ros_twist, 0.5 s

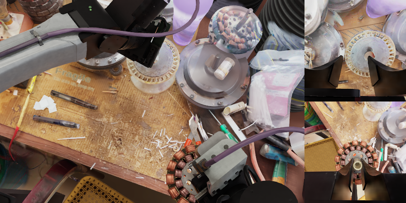R 218 -68 215, 44 67 -60, 84 -53 2, 15. L 454 144 103, 54 -8 -84, -18 -98 -2, 62. Camera 153 -3 748, 28 11 -95, 35 -94 0

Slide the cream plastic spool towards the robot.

right_twist: {linear: {x: 0.000, y: 0.000, z: 0.000}, angular: {x: 0.00, y: 0.00, z: 0.00}}
right_gripper: {position: 0.000}
left_twist: {linear: {x: 0.000, y: 0.000, z: -0.001}, angular: {x: 0.01, y: -0.01, z: 0.01}}
left_gripper: {position: 0.022}
